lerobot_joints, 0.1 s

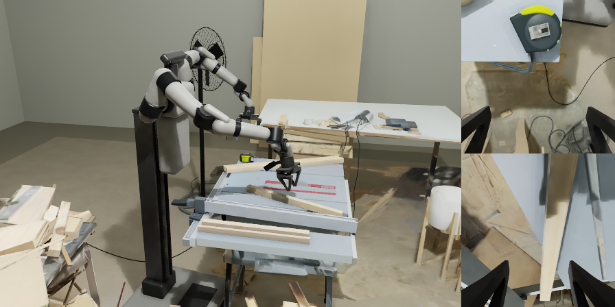R joints -59 14 -57 -56 -56 -39 -60, 569 -67 92, 22 -5 -97, 24 97 1, 55. L joints -96 95 -115 -92 11 -13 -54, 208 453 154, 3 -17 -99, -99 -15 0, 89. Camera 886 -1646 819, -33 88 -34, 94 35 0
{"right_j1.pos": -59.3, "right_j2.pos": 14.3, "right_j3.pos": -57.2, "right_j4.pos": -56.0, "right_j5.pos": -55.6, "right_j6.pos": -38.9, "right_j7.pos": -60.0, "right_grip.pos": 61, "left_j1.pos": -96.0, "left_j2.pos": 94.8, "left_j3.pos": -115.4, "left_j4.pos": -92.1, "left_j5.pos": 11.1, "left_j6.pos": -13.3, "left_j7.pos": -54.2, "left_grip.pos": 99}

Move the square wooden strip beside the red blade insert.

{"right_j1.pos": -59.0, "right_j2.pos": 13.1, "right_j3.pos": -57.1, "right_j4.pos": -55.7, "right_j5.pos": -55.7, "right_j6.pos": -37.5, "right_j7.pos": -60.7, "right_grip.pos": 63, "left_j1.pos": -96.0, "left_j2.pos": 94.8, "left_j3.pos": -115.4, "left_j4.pos": -92.1, "left_j5.pos": 11.1, "left_j6.pos": -13.3, "left_j7.pos": -54.2, "left_grip.pos": 100}
